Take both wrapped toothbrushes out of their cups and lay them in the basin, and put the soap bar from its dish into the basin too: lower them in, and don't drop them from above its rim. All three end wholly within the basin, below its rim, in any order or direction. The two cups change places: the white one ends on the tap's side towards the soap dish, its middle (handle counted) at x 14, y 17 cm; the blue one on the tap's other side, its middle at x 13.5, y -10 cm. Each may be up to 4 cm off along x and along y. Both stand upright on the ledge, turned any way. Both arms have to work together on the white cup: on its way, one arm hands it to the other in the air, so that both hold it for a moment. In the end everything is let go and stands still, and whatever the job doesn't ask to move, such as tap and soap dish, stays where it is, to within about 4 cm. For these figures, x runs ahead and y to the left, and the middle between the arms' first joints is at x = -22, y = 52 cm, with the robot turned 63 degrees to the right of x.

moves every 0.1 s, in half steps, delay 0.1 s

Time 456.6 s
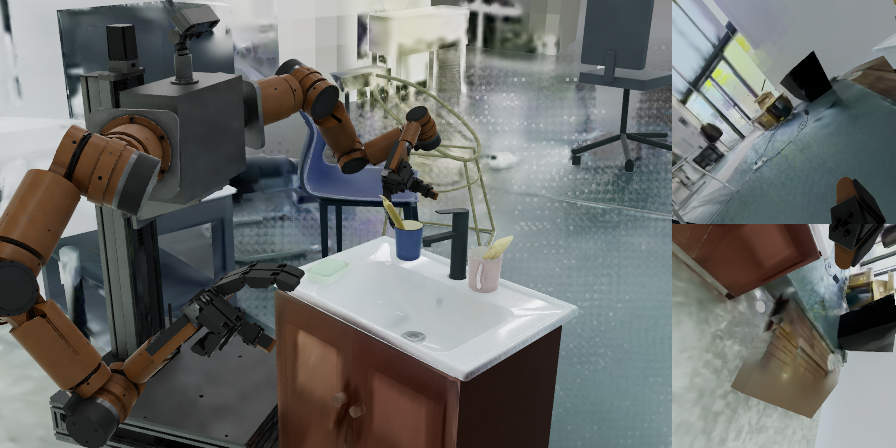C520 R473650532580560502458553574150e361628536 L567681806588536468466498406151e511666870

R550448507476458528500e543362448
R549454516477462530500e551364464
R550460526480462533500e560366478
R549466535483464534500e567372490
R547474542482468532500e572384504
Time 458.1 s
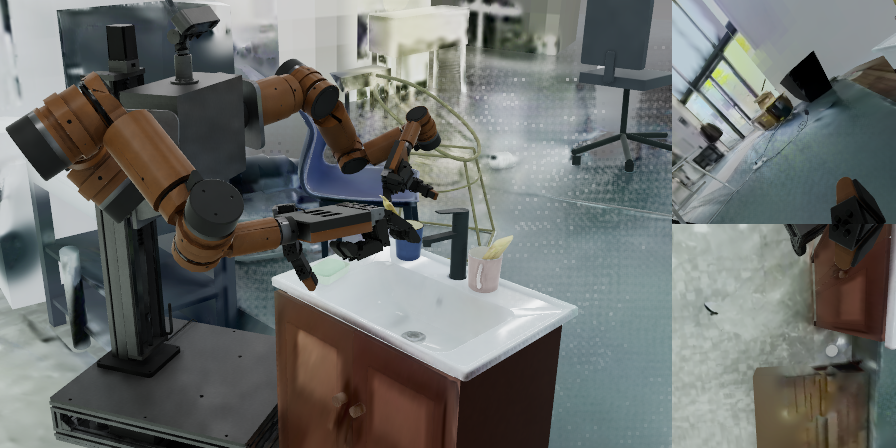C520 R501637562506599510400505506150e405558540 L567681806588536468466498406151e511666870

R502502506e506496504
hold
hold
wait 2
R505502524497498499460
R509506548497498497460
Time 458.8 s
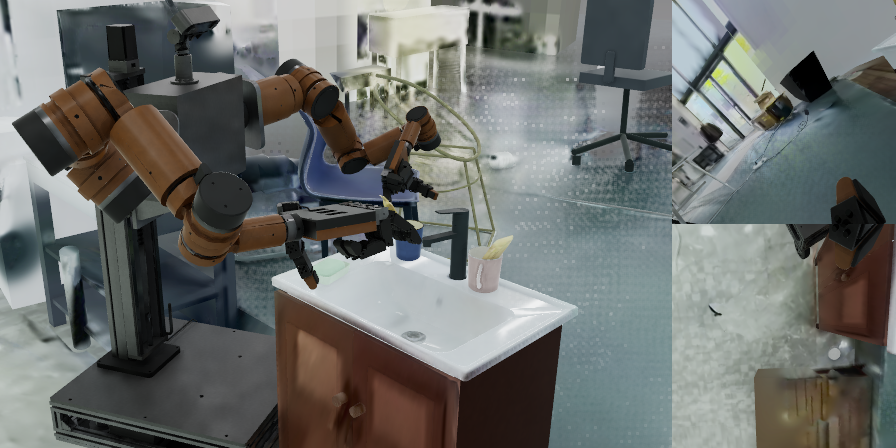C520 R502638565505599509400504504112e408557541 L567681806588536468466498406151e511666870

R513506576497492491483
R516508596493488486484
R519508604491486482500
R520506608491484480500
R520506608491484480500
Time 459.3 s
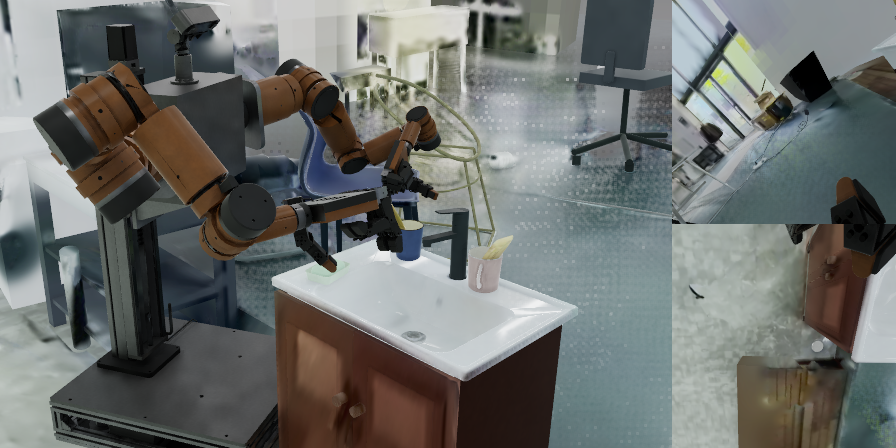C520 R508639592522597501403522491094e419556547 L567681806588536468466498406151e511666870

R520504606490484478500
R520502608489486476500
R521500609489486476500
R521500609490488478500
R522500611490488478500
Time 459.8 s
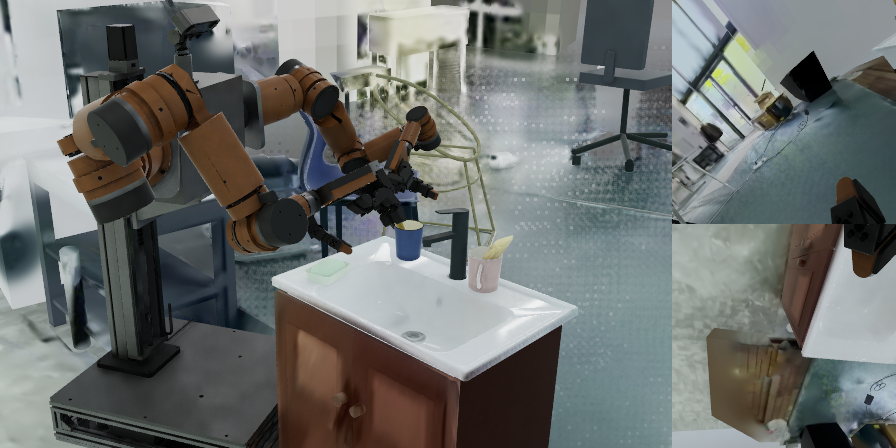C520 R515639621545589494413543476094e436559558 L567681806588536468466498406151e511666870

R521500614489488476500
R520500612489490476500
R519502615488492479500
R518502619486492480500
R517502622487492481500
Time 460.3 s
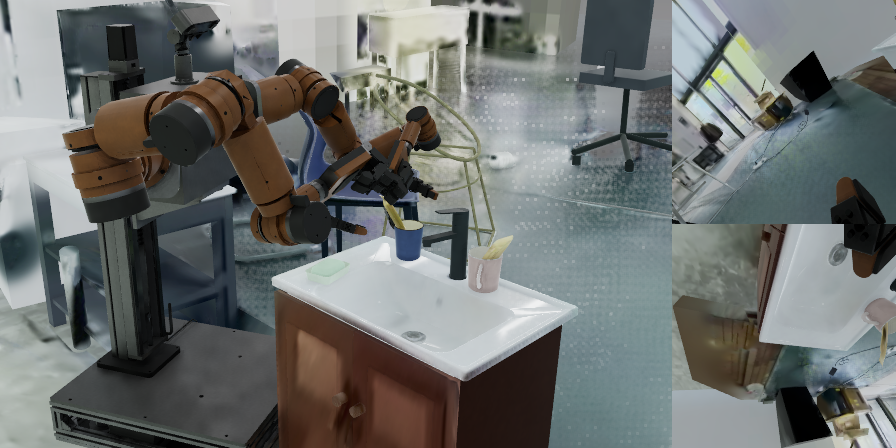C520 R521638649563577489425556464094e450563574 L567681806588536468466498406151e511666870

R517504622486494480500
R513508623484494480500
R511512622484494485500
R509516618483496487500
R506520621480498486500
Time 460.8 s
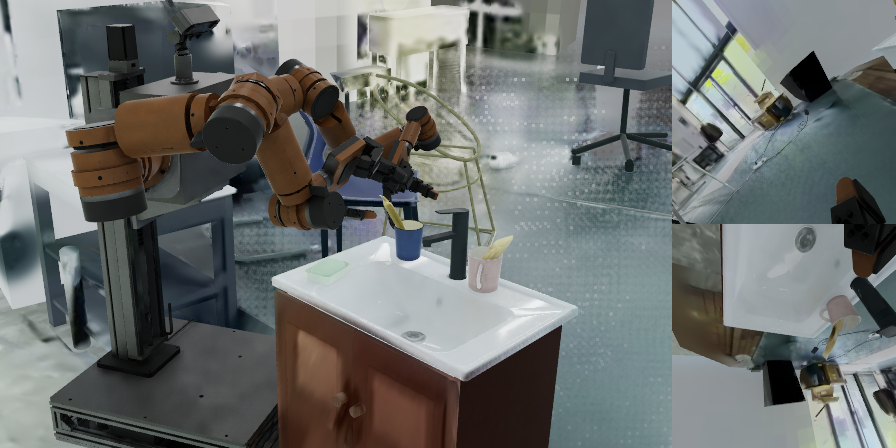C520 R526640680576562480437561452094e459567598 L567681806588536468466498406151e511666870

R502528621479498489500
R497534618476498494500
R494538611475500496500
R491546610473500497500
R489544591477500500500
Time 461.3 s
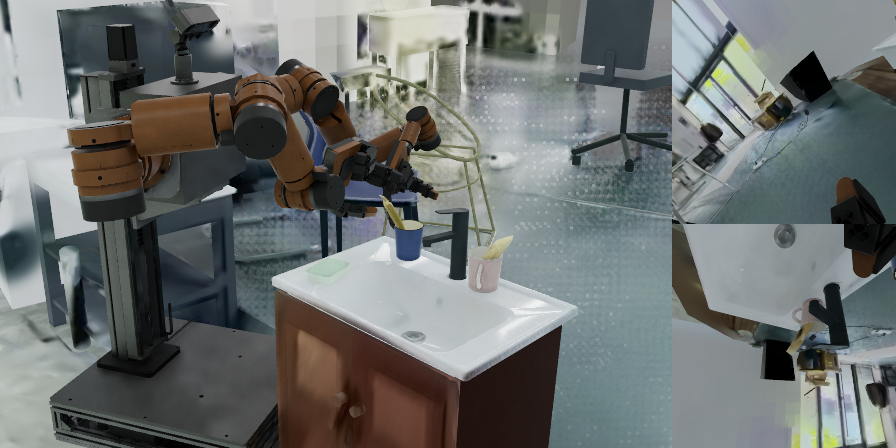C520 R526652713579549465441551438094e459573625 L567681806588536468466498406151e511666870

R488538577480500503500
R494526558486498503500e496526536
R497516544494498500500e506528515
R499510520
R498504505
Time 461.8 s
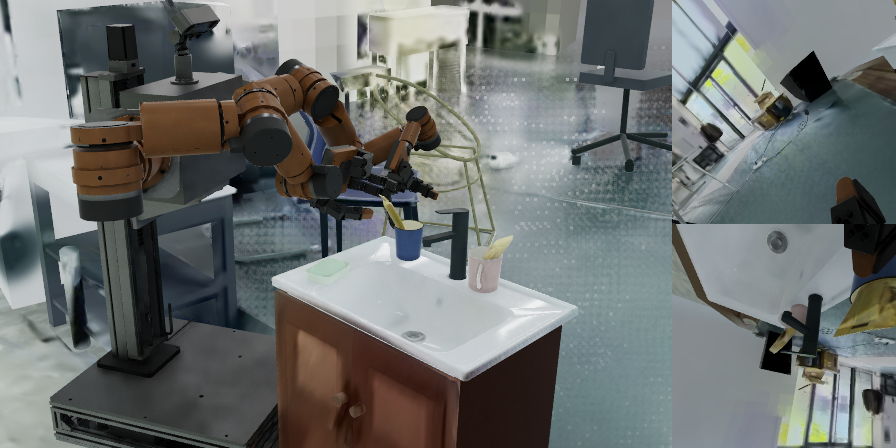C520 R525657724579547461440544433094e457578635 L567681806588536468466498406151e511666870

hold
hold
R509486488499502498467
R517474477499502496467
R522482479496506495500
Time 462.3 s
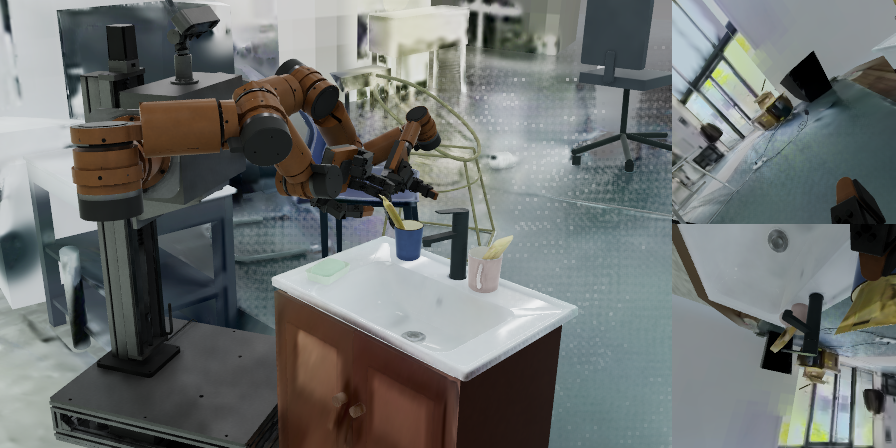C520 R527654722579546460441545433060e458578634 L567681806588536468466498406151e511666870

R524492483495510491500
R524510491498504494500e516528490
R528526494e524542478
R525526493
R520518497
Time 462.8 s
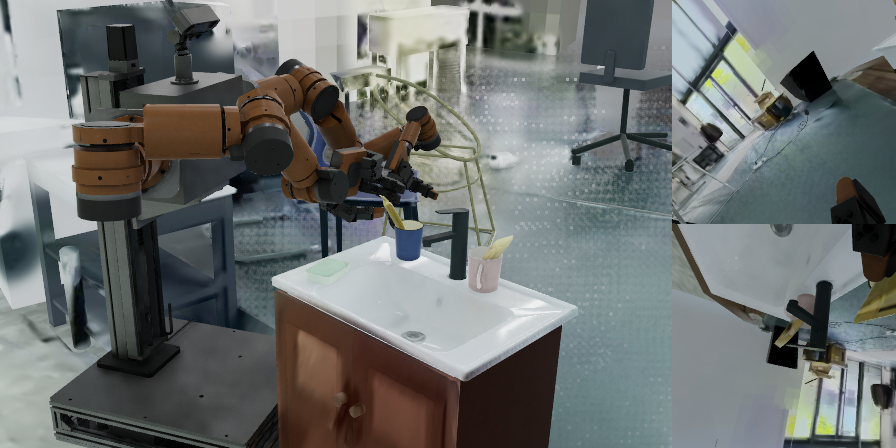C520 R533657719579542456440546435061e459581632 L567681806588536468466498406151e511666870

R510510498
hold
hold
hold
R503498503500500500460
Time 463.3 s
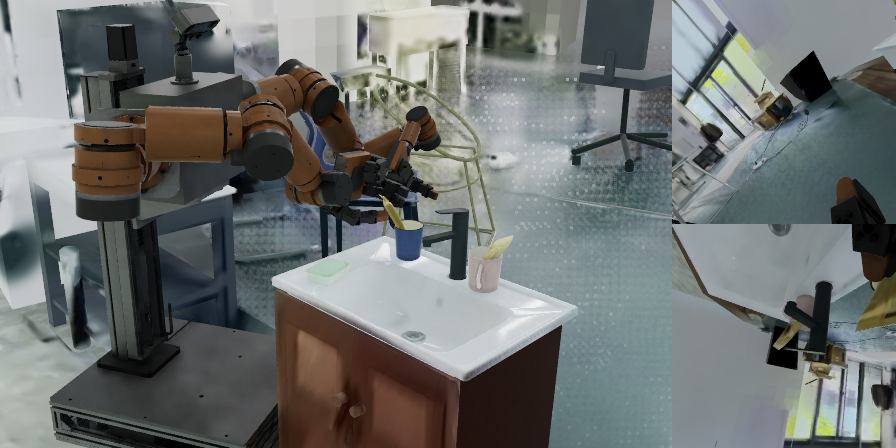C520 R535658719579542456440546435061e460583632 L567681806588536468466498406151e511666870

R506496504500500500460
R507494508499500498488
R507494508499500498489
R502498506e509512488
R501498502500500500505e511512483
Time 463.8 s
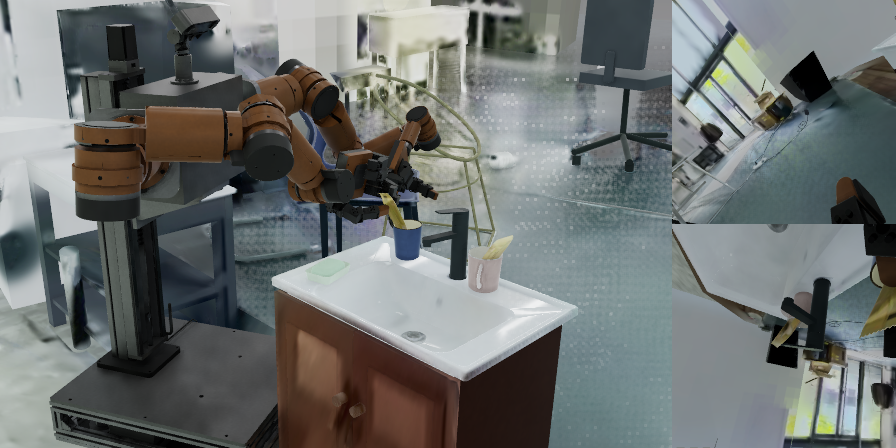C520 R536657720580541456440546434006e460581632 L567681806588536468466498406151e511666870

R497474497
R494448496
R492416496
R490394495
R490394495
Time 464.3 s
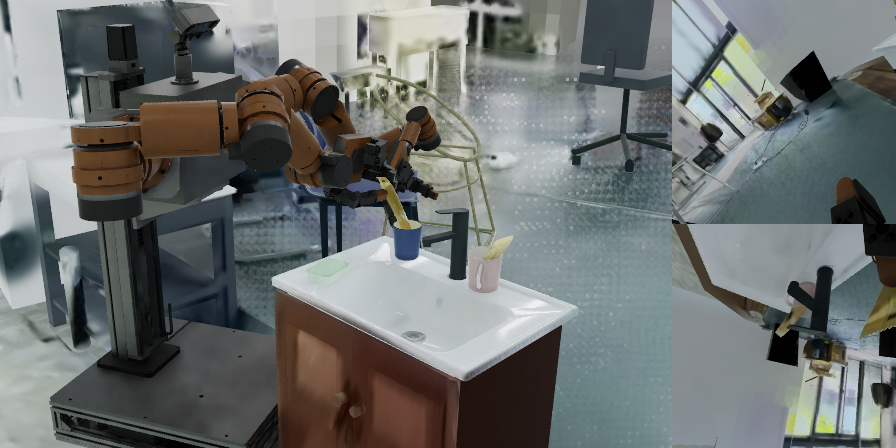C520 R534638719580542456440545434006e458572626 L567681806588536468466498406151e511666870

R489400493
R493430475510502509500
R495458457518502519500
R499494434526506531500
R501520421532510541500
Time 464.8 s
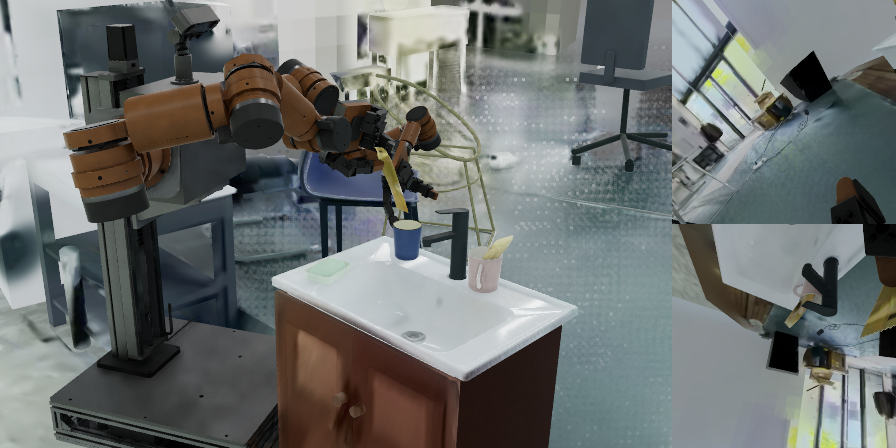C520 R531627708568563462429543444006e458563610 L567681806588536468466498406151e511666870

R505540415535512543500
R508550418534514541500
R508564423532514540500e509536426
R508566424533516537500e503530439
R509572426530518536500
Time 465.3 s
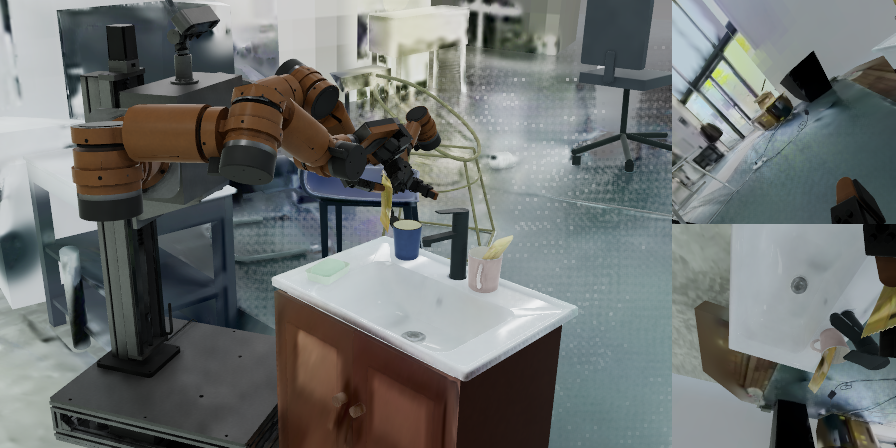C520 R532641690537591480411528464006e462572589 L567681806588536468466498406151e511666870

R509578431529520538500
R509580433528522536500e503538463
R508582435528522535500e501534474
R506586436523522534500
R507590438524526536500
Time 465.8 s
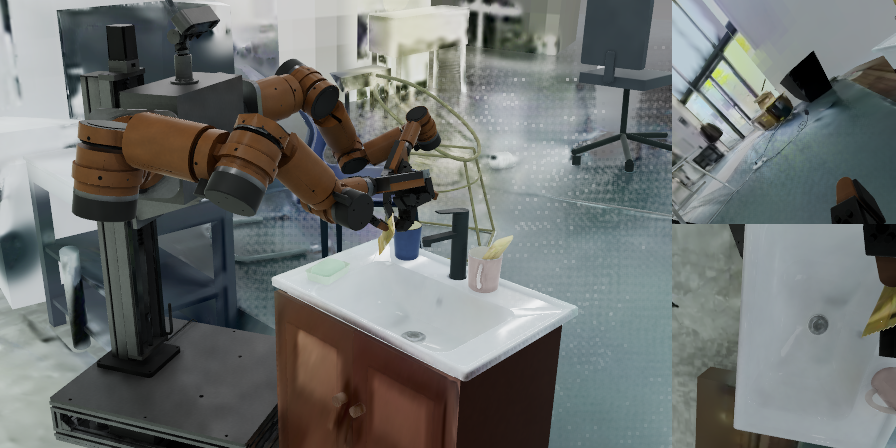C520 R534665671497600505401498490006e463585577 L567681806588536468466498406151e511666870

R506592442524526536500
R505594443524526536500e503544490
R503596444521528535500e504540500
R503600445519526534500
R502600452517524530500
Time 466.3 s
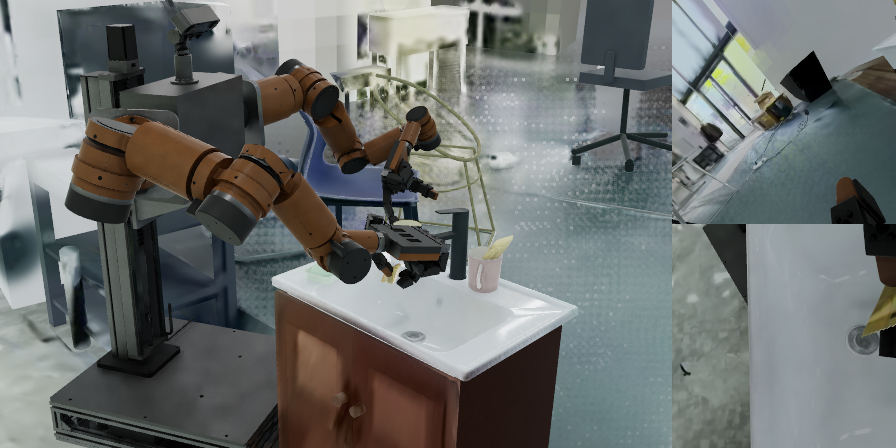C520 R535690656469590531407465511006e463598574 L567681806588536468466498406151e511666870

R501598457512524527500
R497580475507514519500e505540519
R498568488503506508500e508536527
R499550496
R498536501
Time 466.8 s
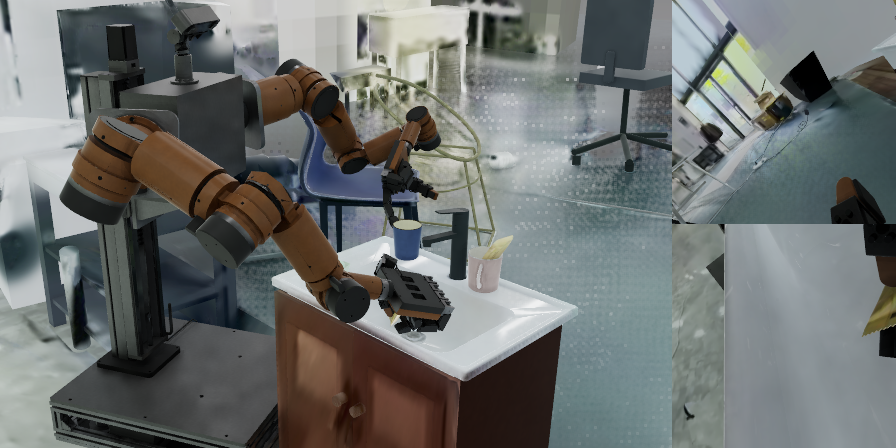C520 R535709651463584539413454518006e464609576 L567681806588536468466498406151e511666870

R500516500
hold
hold
hold
R500500500500500500540
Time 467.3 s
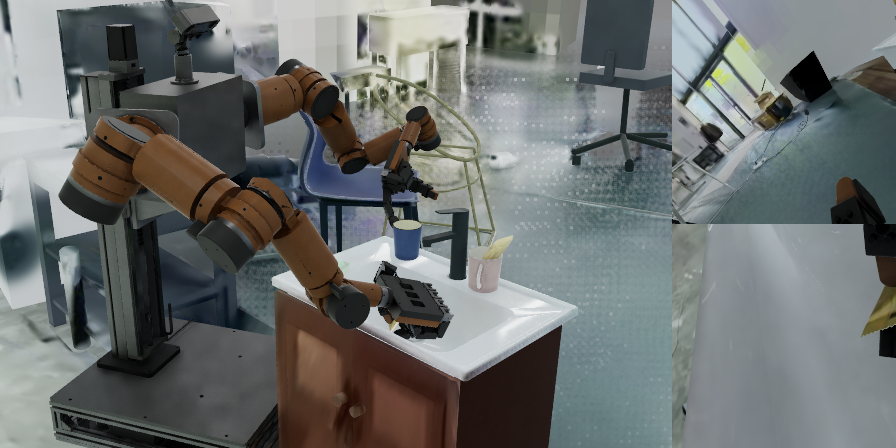C520 R535710652463584539413454518006e464610577 L567681806588536468466498406151e511666870

R500498500500500500540
R500474500500500500540
R500452500500500500540
R515422499502506506530
R526402497505510513512
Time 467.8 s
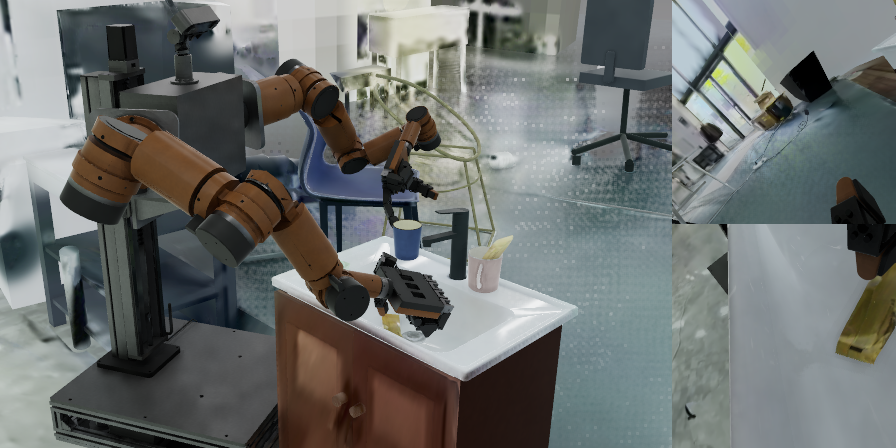C520 R537697651460582541416450520093e464601577 L567681806588536468466498406151e511666870

R544408492507518519500
R557422488505528524500e503430525
R557436488505532524500e505436543
R555446486505530519500
R552456485505530513500
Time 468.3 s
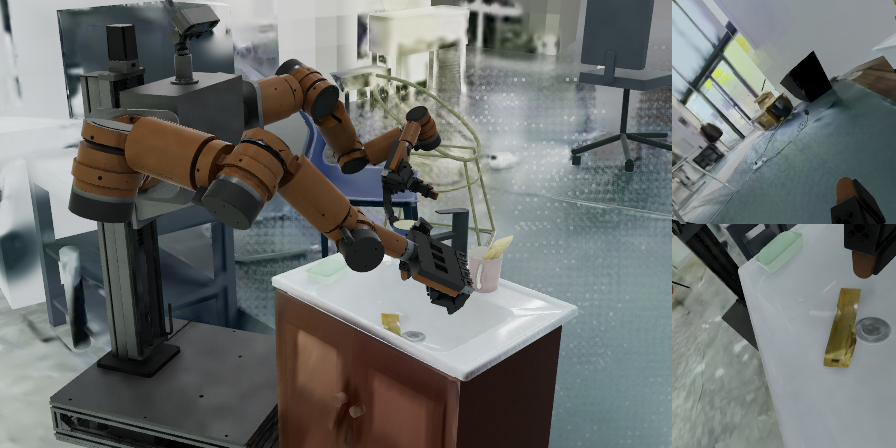C520 R550681648457572555434433535094e464586582 L567681806588536468466498406151e511666870

R552460485503530509500
R555464486501530504500
R558462489502530499500
R558464496502526493500
R561464499503526486500
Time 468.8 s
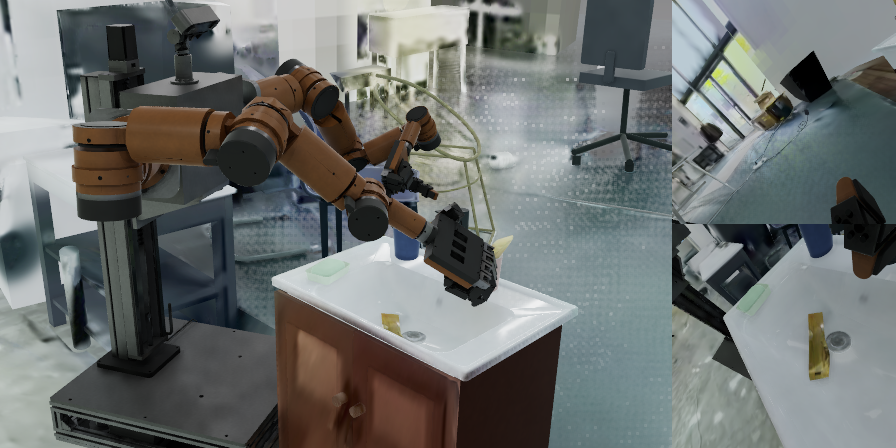C520 R566670645474568569448430549094e464579601 L567681806588536468466498406151e511666870

R561466503504522482500
R560466508501518478500
R557468511500516477500e492534576
R557466517503514473500
R563464522502510470500
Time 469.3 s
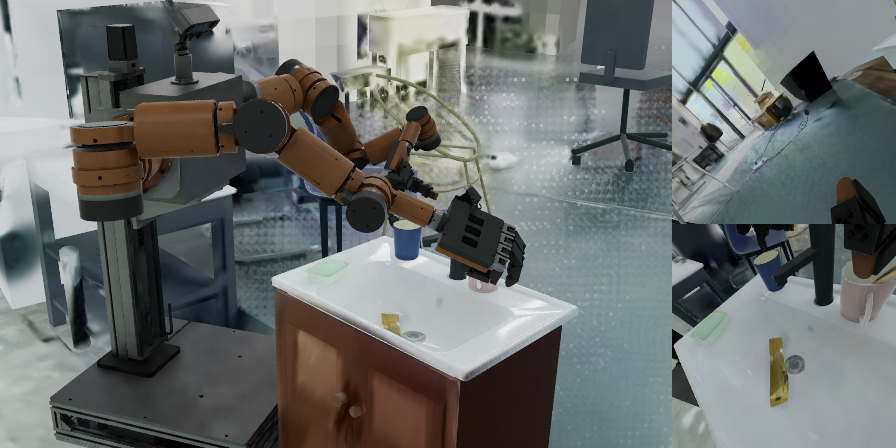C520 R583660647503567574444440557094e463586619 L567681806588536468466498406151e511666870

R567462525503510469500
R556468520504506475500
R543474514503504484500
R527482505501502491500
R518488504
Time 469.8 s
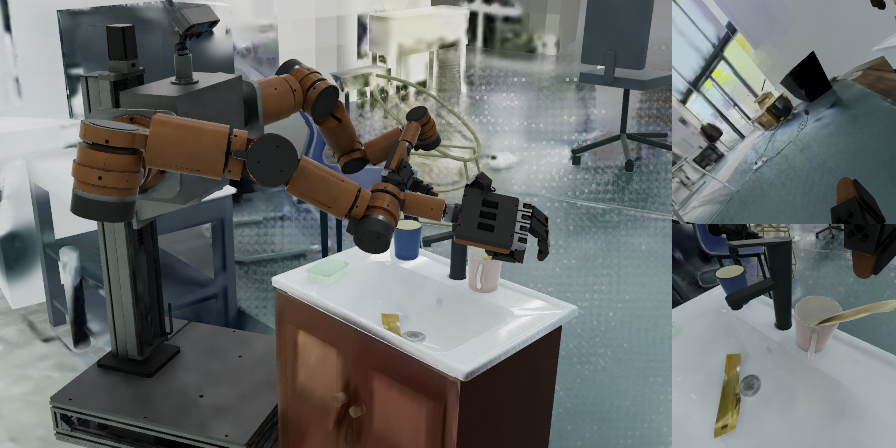C520 R597651651520565574435452559094e464602622 L567681806588536468466498406151e511666870

R509496501
hold
hold
hold
hold
R491516505500500500467
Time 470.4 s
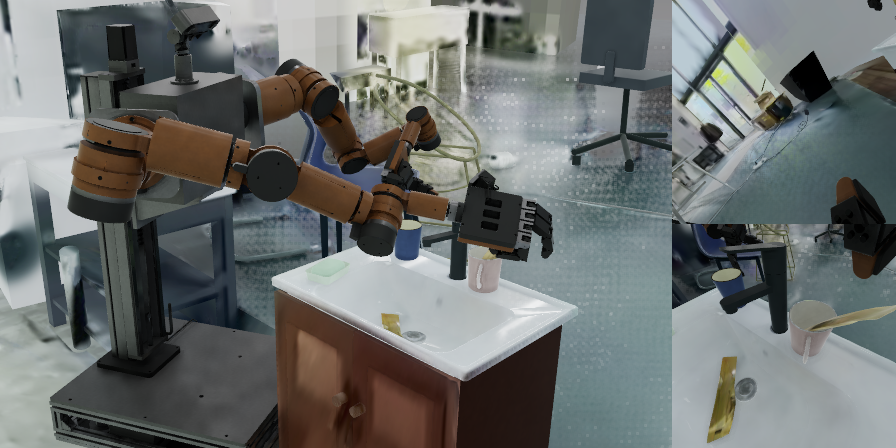C520 R598650651520564574435452559094e464607621 L567681806588536468466498406151e511666870

R483534511498500501467
R489538517
R501534521
R504528518
R502524512
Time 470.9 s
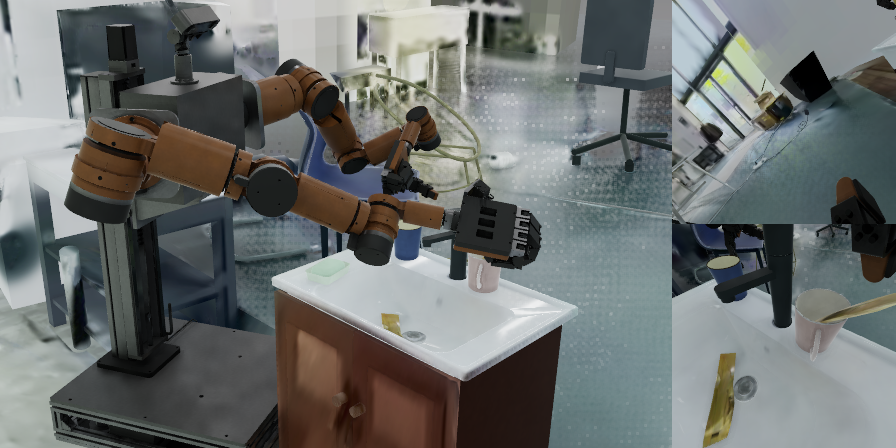C520 R596658655520566573435453560061e463614623 L567681806588536468466498406151e511666870

R501516508
R501512502
R501506502
hold
hold
